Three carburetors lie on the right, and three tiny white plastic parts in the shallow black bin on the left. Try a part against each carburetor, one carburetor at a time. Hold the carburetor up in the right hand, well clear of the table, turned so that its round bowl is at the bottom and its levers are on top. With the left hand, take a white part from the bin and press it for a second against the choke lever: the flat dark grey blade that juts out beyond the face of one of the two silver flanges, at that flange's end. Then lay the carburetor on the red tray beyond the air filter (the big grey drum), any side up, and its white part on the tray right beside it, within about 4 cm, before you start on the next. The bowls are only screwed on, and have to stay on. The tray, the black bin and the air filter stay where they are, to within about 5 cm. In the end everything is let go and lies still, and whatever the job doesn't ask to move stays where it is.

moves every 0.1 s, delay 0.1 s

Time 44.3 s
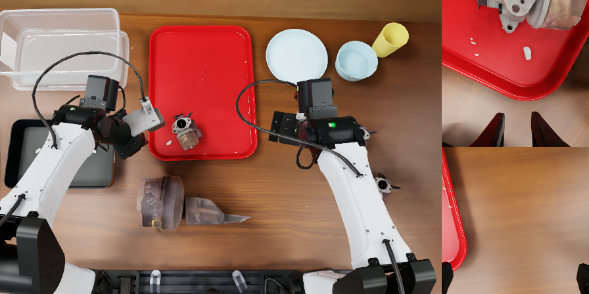C576 R553681306507595529599497483092 L456695301533594510553491416021

R513496501502499502500 L466481511506498505500
R516497501502499502500 L461482509505498506500
R522498499502500502500 L452483509504496507500
R514497501503499502500 L463484510505498506500
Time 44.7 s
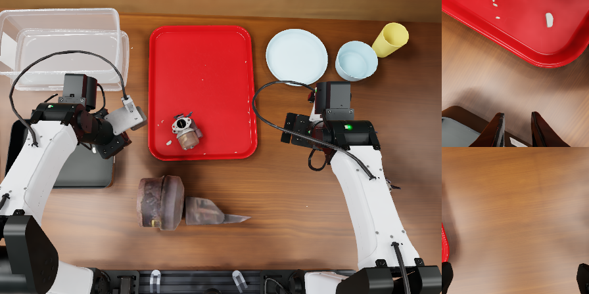C576 R561682305508596528598498480092 L445695301529595510557491418021

R513496501503499502500 L464486509503498506500
R515496501503499502500 L460488507502498506500
R522497500503500501500 L451490508501496507500
R514497501503499501500 L462493507501498506500
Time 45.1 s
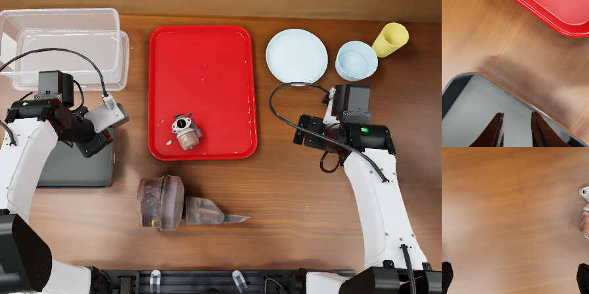C576 R568682304509596528597498477092 L434693301524596511561493421021

R514497501503499501500 L463494506500498506500
R516497502503499502500 L459494505500498507500
R523497501503500502500 L450494506500496508500
R514497502503499501500 L461493505500497507500
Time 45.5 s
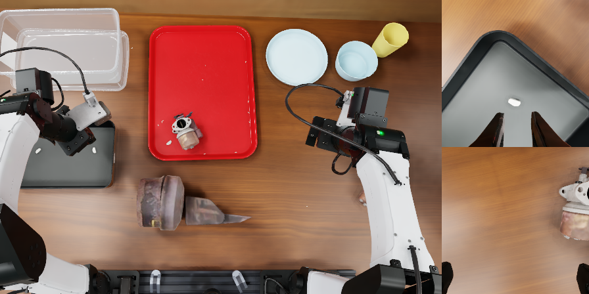C576 R576683303510596528596498474092 L423694301519598508566494425021

R513498502503499501500 L462493504500498506500
R516499502503499502500 L458493504499498507500
R523500501502500502500 L449494504499496508500
R515499502 L460494503500497507500
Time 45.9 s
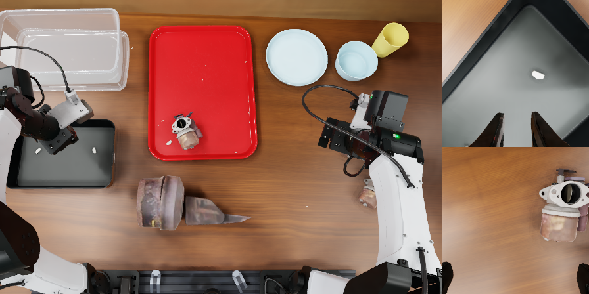C576 R583683302511595528595498470092 L412694301514599506569494428021

R514501504502498501500 L461497502499498507500
R517503506502499502500 L459499501498497507500
R521505505 L454501500498496507500
R515505506501499502500 L461500499498497506500
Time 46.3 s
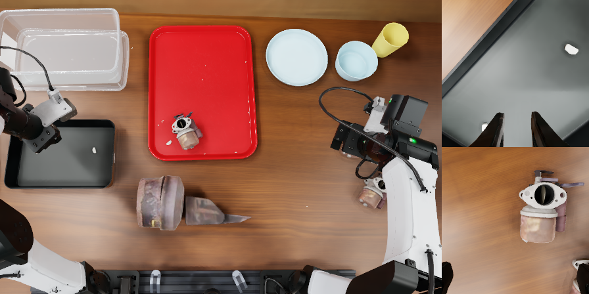C576 R590683300512595528595498468092 L401696301509599504573495432021

R513507509502499501500 L469502499499498506500
R513508511 L474504500499498507500
R514510510502500502500 L476505499499497507500
R512512508 L477506499498497506500
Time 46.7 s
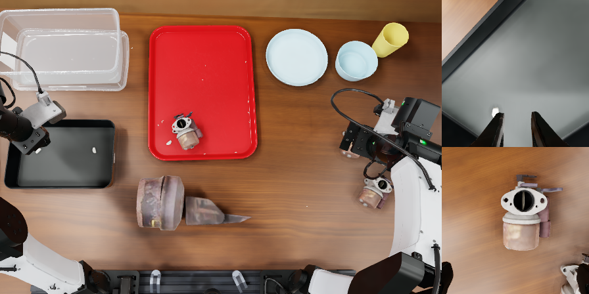C576 R596685300513595529594498465092 L394699300506600500576496435021

R509510509 L480505498498497505500
R505506509 L483503499499498504500
R502506509 L484500501501498504500
R501507511 L485501501501498503500
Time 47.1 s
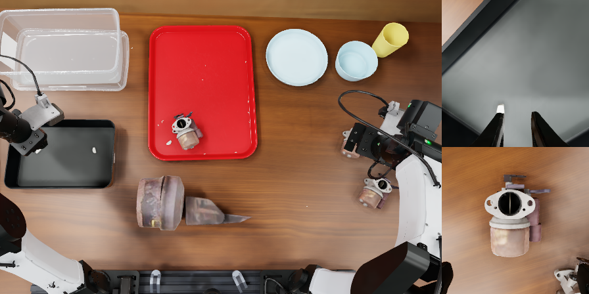C576 R600688300513595528593498464092 L391702299503600498577496436021

R501509511 L486503499501498503500
R501511509 L486506498
R501511508 L488506496
R500509507 L491505494
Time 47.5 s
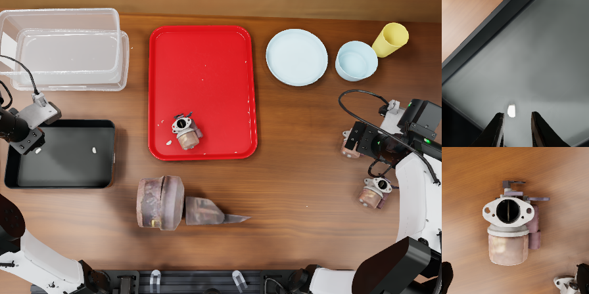C576 R601689302513595529593498465092 L389703300501600500577499437021

R498508506 L492504494
R498506505 L493502495
R498506505 L493502495
R498506505 L493502495
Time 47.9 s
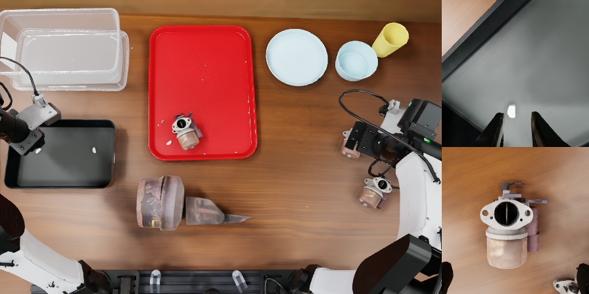C576 R601690302513595529594498465092 L388704300501600500578499437021

R497506505 L492501496
R497505504 L494501497
R498502503 L496501498
R499500502
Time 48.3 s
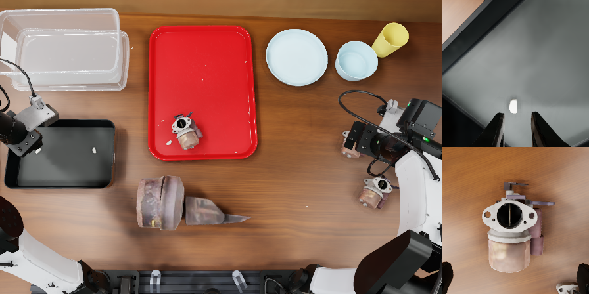C576 R601691303511595529594500466092 L387704299500600499578499438021

hold
hold
hold
hold
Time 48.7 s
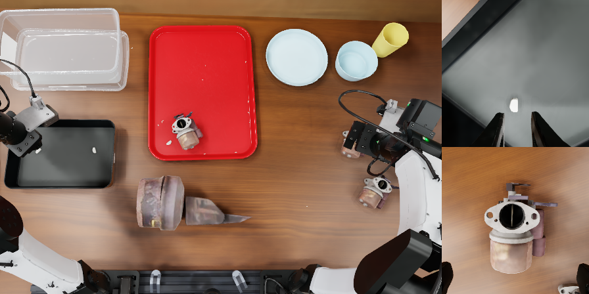C576 R600692303510595530594500466092 L386704299500600499578499437021

R502504503 L495505497
R503509504 L490511494
R503513504499501500500 L492517493499499499500
R502515502 L497520494
R501516502 L502517497499499499500
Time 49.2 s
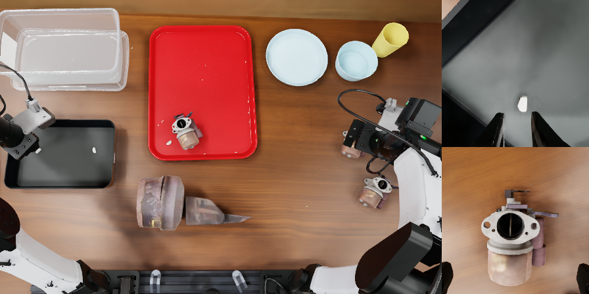C576 R601694305511595531594500466092 L383708298500600500579500438021

R501516501 L503513498
R500518500 L502507499
R500518499 L502503499
R500519499 L502501499
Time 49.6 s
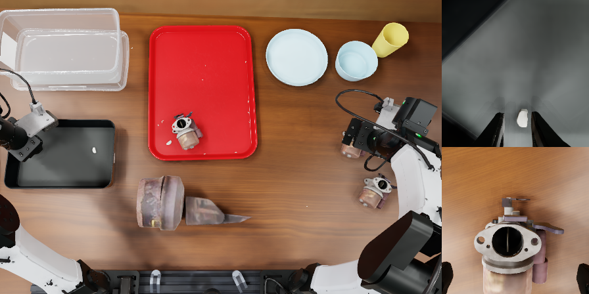C576 R602698307511594531594500466092 L383712297500600499579500438021

R500518499 L502501499
R499519499 L502501499
R499518499 L502501499
R499518499 L502502500
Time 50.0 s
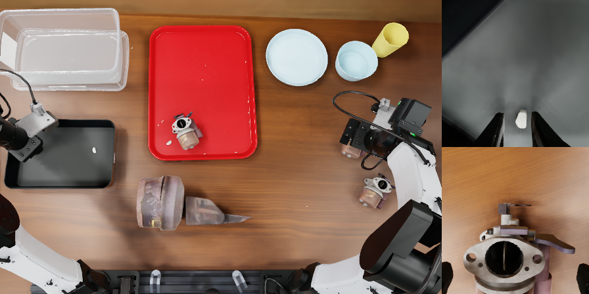C576 R603703309511594531594500466092 L383712297500600499579499438021

R499516499
R498513498
R498511498 L501502500
R498511498 L501503500
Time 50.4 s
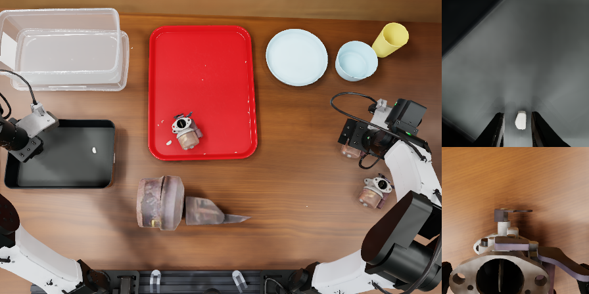C576 R604707310511595531594500466092 L384712297500600499579499438021

R498510498 L501503500
R497510497 L501504500
R497510498 L501504500
R497509497 L501503500
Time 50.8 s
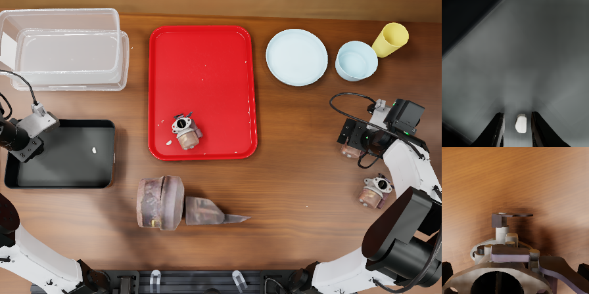C576 R604709310511594531594500466092 L384713297500600499579499438021

R497507496 L501502500
R497505496 L501502500
R497504496 L501502500
R497504496 L501502500
R497504496 L501502500
R499503497 L501502500
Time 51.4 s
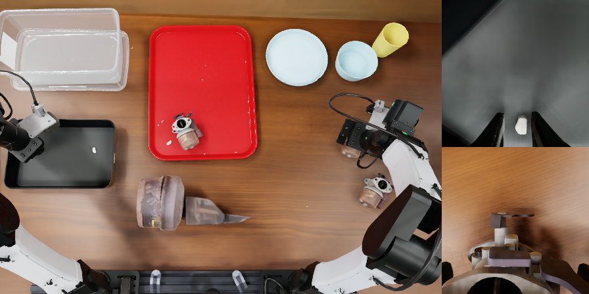C576 R604710310510595530594500466092 L383713297500600499579500438021

R500502498 L501502500
R500502499 L501502500
L501502500
L501502500
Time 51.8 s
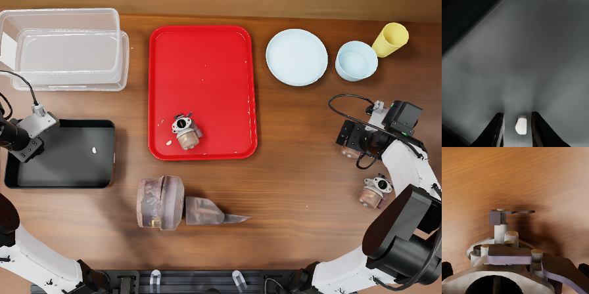C576 R604711310510595530594501466092 L383713297500600499579500438021

L501502500
L501502500
L501502500
R500500500500501499460 L501502500500499499479
R500500500500501499460 L501502500500499499479
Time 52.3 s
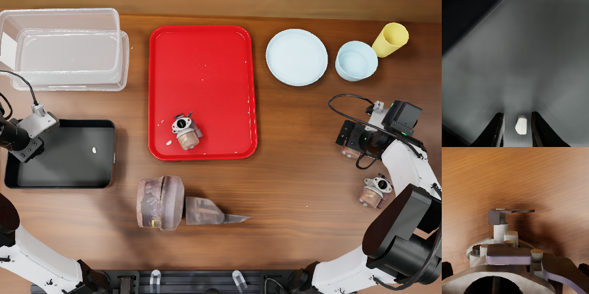C576 R604711310510595530594501465082 L384713297500600499579499438014

R500499500500501499460 L501502500500499499494
R500500499500500499460 L501502500500499499494
R500500499500500499460 L501502500500499499494
R500500499500500500460 L501502500
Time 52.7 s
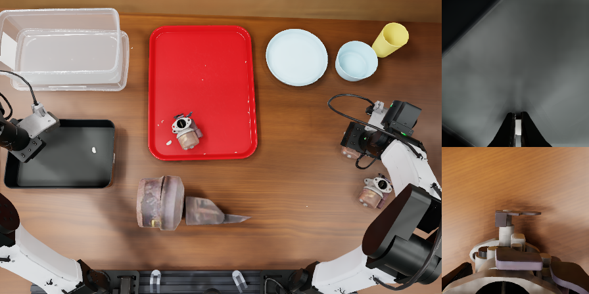C576 R604711310511595530593501464063 L384713297500600499579499439006

R500487499 L501489500
R500474499 L501477500
R500453501506495501490 L502457503503500498494
R502433508514491502490 L501437510509501498494
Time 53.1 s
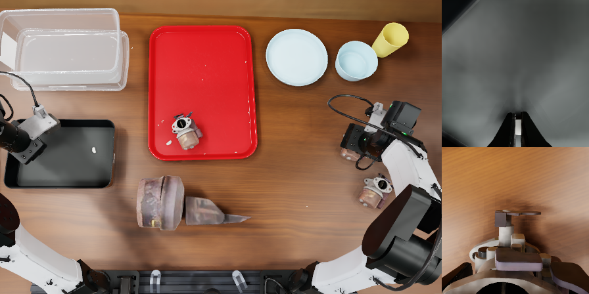C576 R603711307509596525593501464063 L385713294503600495579495439006

R498416519524487503490 L510425519514501498494
R500426522523489502490 L507435520515501500494
R493424523524487503490 L517436522516502500494
R481434521522486504490 L529447519513502498494
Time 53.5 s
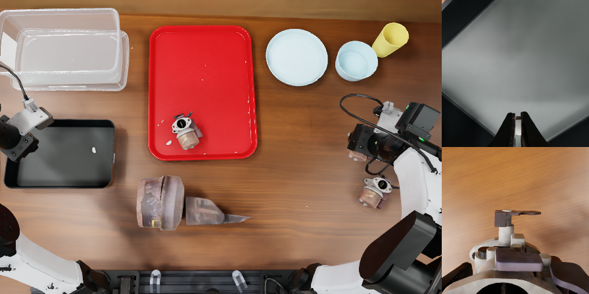C576 R601698306503594534595507471063 L388700295508600499580493440006

R473437519523486504490 L539450519513502497494
R469439520524486504490 L542452521514502498494
R461451516523486505490 L543455516513501497494
R452463514521485506490 L545459512511501496494
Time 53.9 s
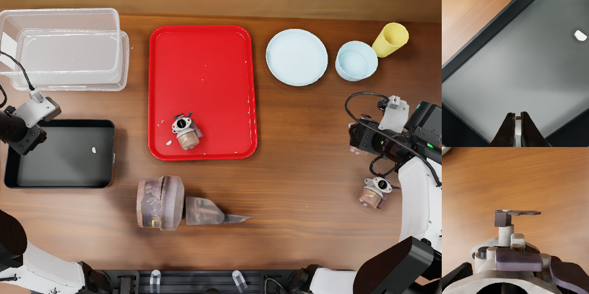C576 R595686309497588548597514481063 L398691300511599507578496438006

R449469511519486507490 L546464509510501495494
R450470511519486507490 L547465508509501495494
R451468511520487507490 L547465507509501495494
R451468510519488508490 L546464507510501495494
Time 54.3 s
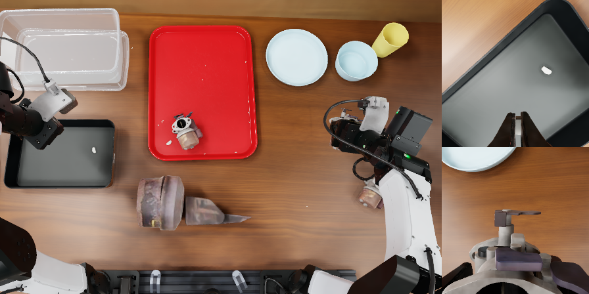C576 R582684312487580558598519496063 L411684303516598514577496437006

R450469509518488509490 L546464506510501495494
R450469508518488509490 L547464506510500495494
R451469507518488509490 L546464507510500495494
R450469506518487509490 L546464506510500494494
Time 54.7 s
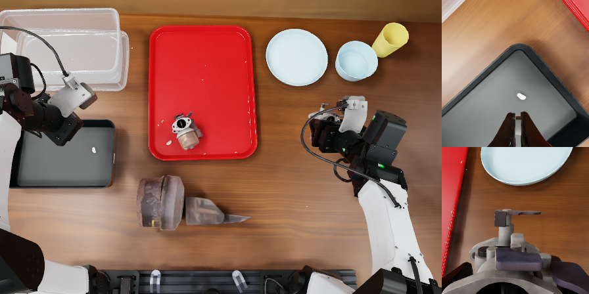C576 R568683314477571567597523509063 L425679306520596519576496435006

R450469506518487509490 L545463506510500494494
R451470506517487509490 L544463506510500494494
R451470505517487509490 L544460507511501494494
R451470504516487509490 L544457508511501494494
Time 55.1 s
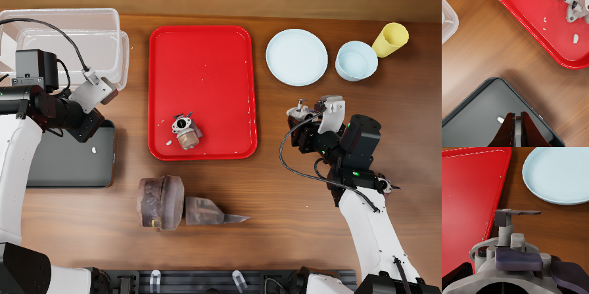C576 R554681316467559573594526522063 L438674308525594522576495435006

R452472503516487509490 L542454509512500494494
R452473503515487508490 L542448511514500494494
R453476503514487508490 L541445511515500494494
R453481503513487508490 L541444511515500494494
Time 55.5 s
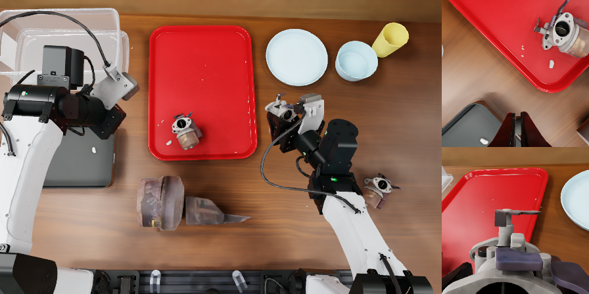C576 R539677318456545578590525537063 L451670310530592525575494434006

R454485503512488508490 L541443510514501494494
R454485502511487508490 L541443509514501493494
R455484502511488507490 L540445508514501493494
R455480503512488507490 L539450506512500493494
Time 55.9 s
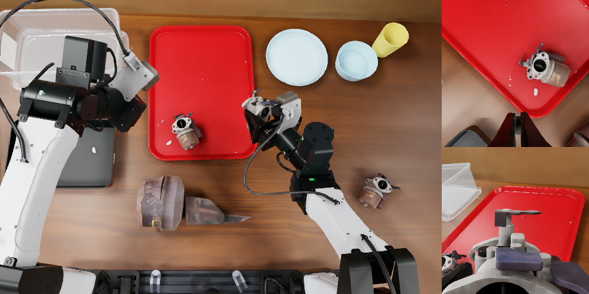C576 R525675319445532577583525549063 L463661313534588532574496433006

R454478503513487507490 L538451506512500493494
R458477503512488506490 L535453507512500494494
R458471505514488506490 L532457506511500494494
R457462508517488507490 L531461507511500494494
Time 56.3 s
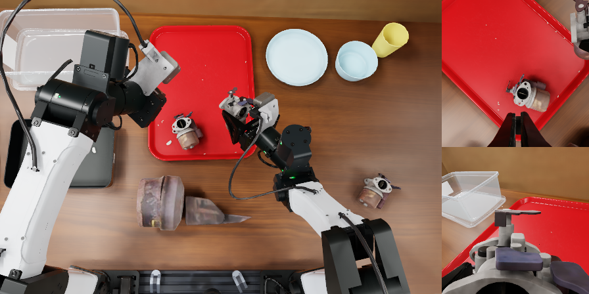C576 R512675319435522573576524560063 L475651315540583539573497432006

R461458509517488507490 L526466506510500495494
R462456508518487508490 L524467505508500497494
R465457507518487508490 L521468504506500499494
R469460506516488507490 L518470503505500499494
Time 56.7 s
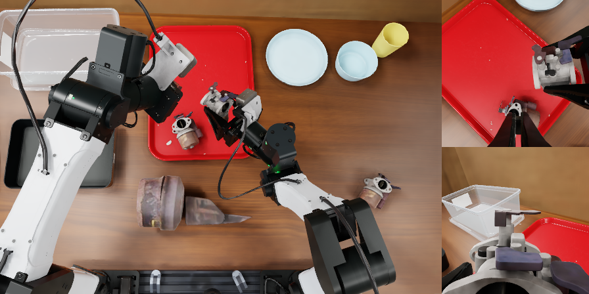C576 R501670321428509568569519570063 L483646317544579543572497431006

R472463503516487506490 L514473501505499500494
R476463503517487506490 L511475500505499500494
R478465502516487506490 L510475499505499500494
R482468501513489505490 L508477499505500500494
